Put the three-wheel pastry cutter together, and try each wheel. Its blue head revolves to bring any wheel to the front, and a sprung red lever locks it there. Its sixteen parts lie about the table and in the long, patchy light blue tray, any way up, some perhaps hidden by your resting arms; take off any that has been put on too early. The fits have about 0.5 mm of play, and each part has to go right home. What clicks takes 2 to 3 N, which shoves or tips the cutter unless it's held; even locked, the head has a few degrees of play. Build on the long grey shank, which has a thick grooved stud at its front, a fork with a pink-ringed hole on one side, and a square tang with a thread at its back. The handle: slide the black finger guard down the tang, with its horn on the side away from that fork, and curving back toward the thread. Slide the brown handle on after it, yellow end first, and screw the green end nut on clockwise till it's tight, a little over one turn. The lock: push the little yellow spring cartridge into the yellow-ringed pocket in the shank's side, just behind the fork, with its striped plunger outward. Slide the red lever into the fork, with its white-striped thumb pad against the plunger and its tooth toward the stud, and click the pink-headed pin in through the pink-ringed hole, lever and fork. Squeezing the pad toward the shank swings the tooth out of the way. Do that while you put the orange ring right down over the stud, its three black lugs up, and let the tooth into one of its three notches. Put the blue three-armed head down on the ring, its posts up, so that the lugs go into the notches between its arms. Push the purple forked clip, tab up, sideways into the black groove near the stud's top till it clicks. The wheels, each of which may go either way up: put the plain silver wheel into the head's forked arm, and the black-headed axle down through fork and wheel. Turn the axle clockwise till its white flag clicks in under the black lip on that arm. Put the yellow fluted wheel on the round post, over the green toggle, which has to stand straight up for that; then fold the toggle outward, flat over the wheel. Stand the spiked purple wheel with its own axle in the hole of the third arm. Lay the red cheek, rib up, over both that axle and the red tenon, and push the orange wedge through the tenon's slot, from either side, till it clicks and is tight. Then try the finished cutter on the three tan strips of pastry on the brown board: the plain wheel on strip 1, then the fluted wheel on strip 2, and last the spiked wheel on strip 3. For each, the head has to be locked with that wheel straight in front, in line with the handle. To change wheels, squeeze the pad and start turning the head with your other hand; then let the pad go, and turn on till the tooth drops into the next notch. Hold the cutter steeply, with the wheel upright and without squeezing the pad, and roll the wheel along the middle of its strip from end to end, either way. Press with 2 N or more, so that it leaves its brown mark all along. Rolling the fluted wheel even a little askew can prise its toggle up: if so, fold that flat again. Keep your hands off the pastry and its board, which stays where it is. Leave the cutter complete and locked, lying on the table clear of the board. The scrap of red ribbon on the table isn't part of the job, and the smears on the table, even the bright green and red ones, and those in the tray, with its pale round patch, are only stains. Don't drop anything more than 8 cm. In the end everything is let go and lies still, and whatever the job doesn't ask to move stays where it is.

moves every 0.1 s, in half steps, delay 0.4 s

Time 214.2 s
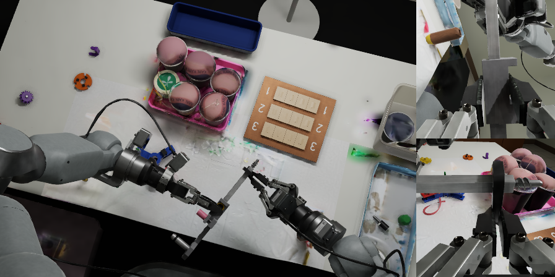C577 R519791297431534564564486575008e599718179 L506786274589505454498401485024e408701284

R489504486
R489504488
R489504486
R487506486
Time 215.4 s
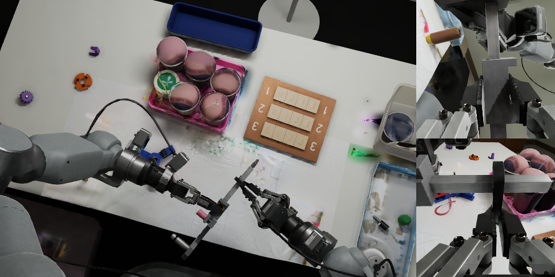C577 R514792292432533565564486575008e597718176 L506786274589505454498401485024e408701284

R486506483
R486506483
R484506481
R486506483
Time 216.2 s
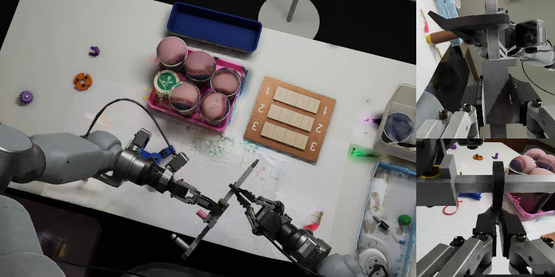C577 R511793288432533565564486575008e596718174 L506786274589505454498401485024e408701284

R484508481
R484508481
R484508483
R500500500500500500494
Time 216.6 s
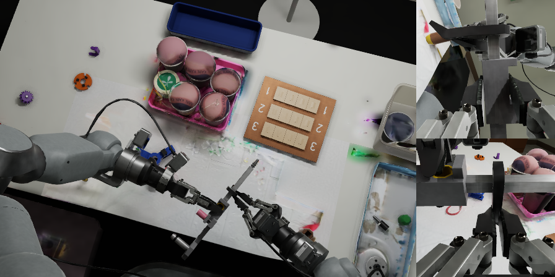C577 R510793287432533565565486575008e596718173 L506786274589505454498401485024e408701284

R500500500
hold
hold
R495502495
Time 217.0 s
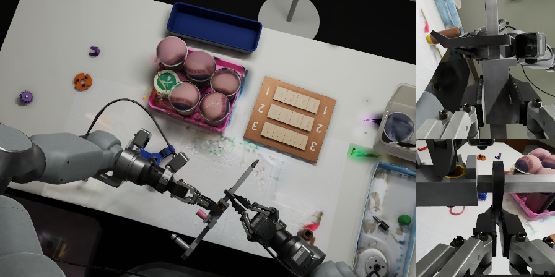C577 R509794286432533565565486575008e595718172 L506787274589505454498401485024e408701284

R492502490
R492502490
R489504486
R487504486
R487504486
R490504490
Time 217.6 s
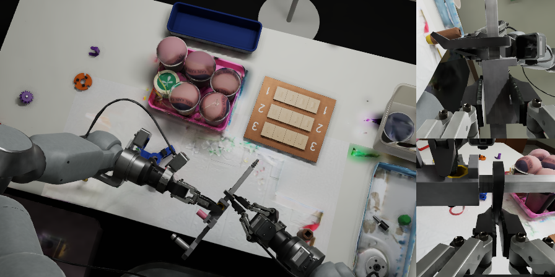C577 R509794285432533566565485575008e595718172 L506786274589505454498401485024e408701284

R492504491
R492504493
R492504493
R492504493
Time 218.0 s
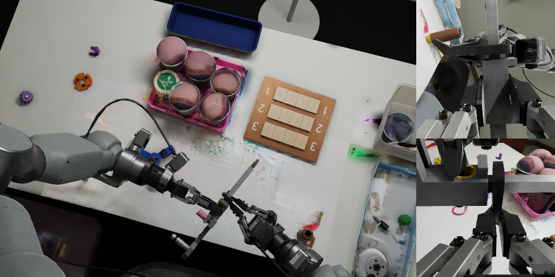C577 R508794284432533566565485574008e595718171 L506786274589505454498401485024e408701284

R492504493
R492504493
R492504493
R492504490
R489504488
R489504486
R489504488
R490504490
R490504490
R490504490
R490504490
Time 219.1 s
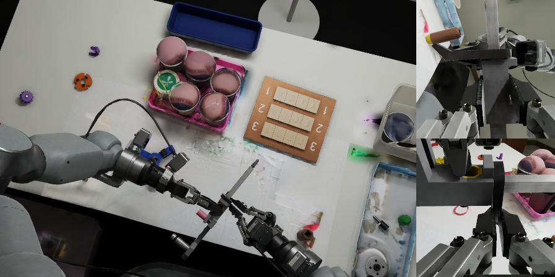C577 R507794283432533566565485574008e595718171 L506786274589505454498401485024e408701284

R490504490
R490504490
R490504490
R490504490
R490504490498498500514
R490504490498498500511
R492504491498498500508
R497502497
R497500497
R497500497
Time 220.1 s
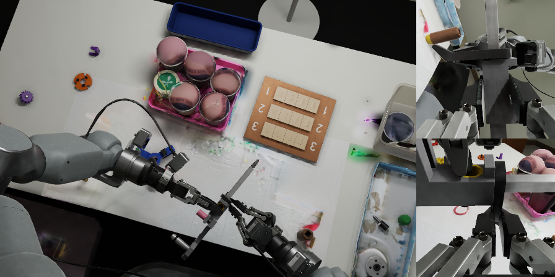C577 R507794282432533566565485575016e595718171 L506786273589505454497401485024e408701284

R497500497
R497500497
R497502497
R497502497
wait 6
R523488473 L506508507521498504490
R548474449 L513516512544494507490
R552468417493502497531 L520510518555494507490
R540468400489504494531 L526502515554496505490
R553472405482506492523 L526504505552502505490
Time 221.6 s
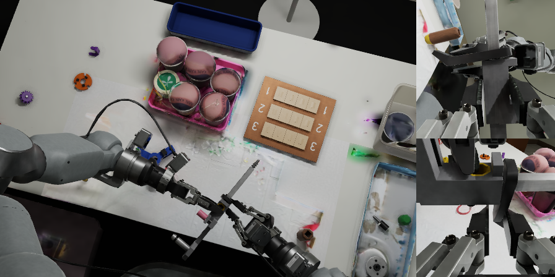C577 R508794281432533565565486575017e597715168 L506788273589509454499402479024e406699284

R570482416479508488506 L523506501550504506490e470478492
R598488440479508486500e561398481 L523506503551506508490e476480491
R610494452475508487500 L526506505551508508490
R625504473476510485500 L522496497529506504490
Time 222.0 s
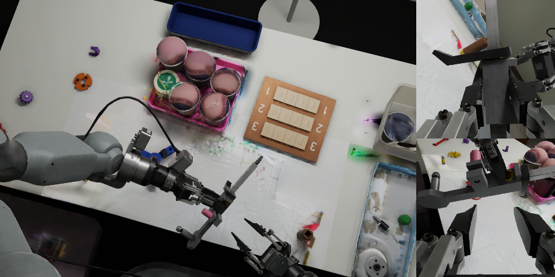C577 R517790261434541563565490575047e607700160 L509793278588532466507419442024e399693284

R625512482478510484500 L512488491508502498490
R606538506481508488500 L502496489
R590562530485506489500 L500498492
R580586559487508488500 L502498491
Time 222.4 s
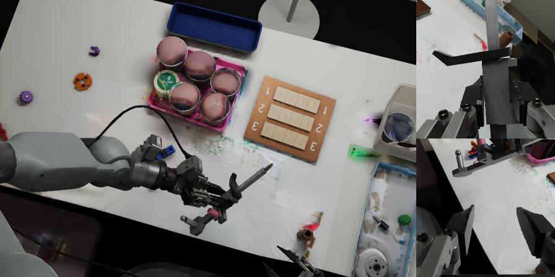C577 R538789250442558557569497572048e618683158 L512796281585547476509442419024e396689284

R577600572490508490500 L502498491
R548560553497506495500e471564506 L502498491
R530522526499504494500e488524501 L502498491
R512500510 L501500494
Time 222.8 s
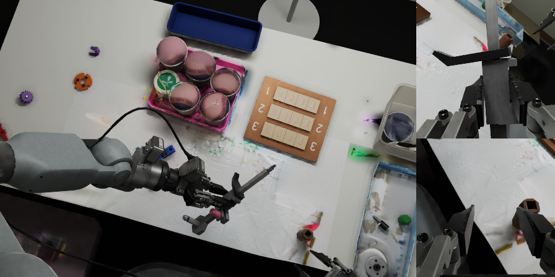C577 R555801252449569551572502570048e621680162 L512796281585547476509442419024e395689284

R506496509
R506498509
R508498509
R508498509
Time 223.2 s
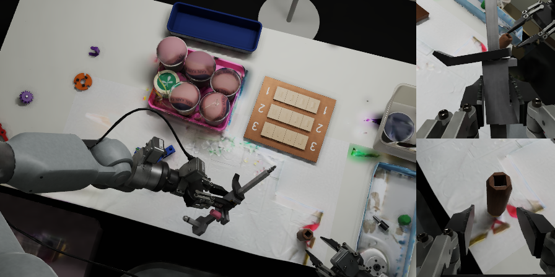C577 R560809258451572550573502568048e617689162 L512795280585546476509442419024e395689284

R508498509
R508498509
R508498509
R506498507
R503498505
R503498503
R503498503
R503498503
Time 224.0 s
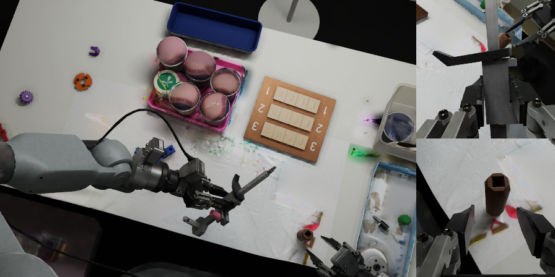C577 R561808258452572550574502568048e617690163 L512795280585546476509442419024e395689284

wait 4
R492514510502494500500
R485524517502490500500
R483526518502492500500
R490518510
R491516506
R491516504500498500500
R489516504
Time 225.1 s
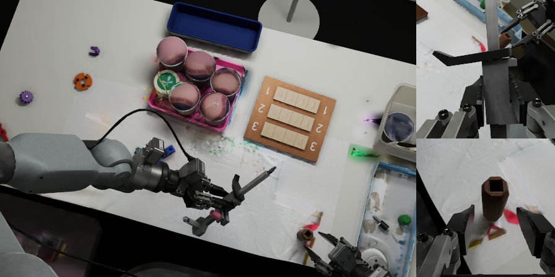C577 R559811261450571549570500571048e616693164 L512795280585546476508442419024e395689284

R491514504
R491514504
R494512501
R494510499
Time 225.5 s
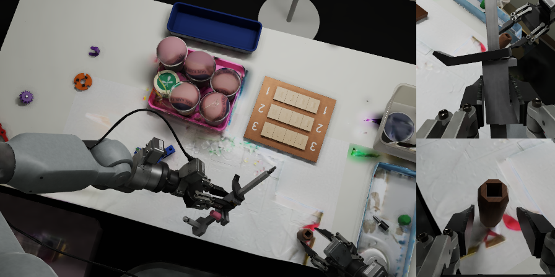C577 R558814263450571549570499572048e614697165 L512795280585546476508442419024e395689284

R493510497
R493508497498498500460
R495506497498498500460
R499504496498498500463
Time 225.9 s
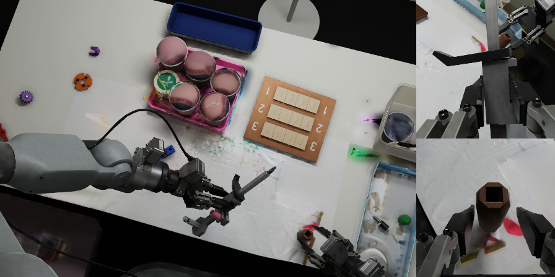C577 R557815265450571550570499572048e613699166 L512795280585546476508442419024e395689284

R497502495498498500473
R497502495500500500473
R499504496500500500473
R497504495
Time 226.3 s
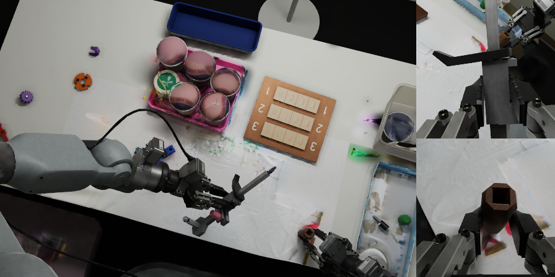C577 R556816265450571549569500572028e612700167 L512795280585546476508442419024e395689284

R497502495
R497502495
R497502495
R497502495
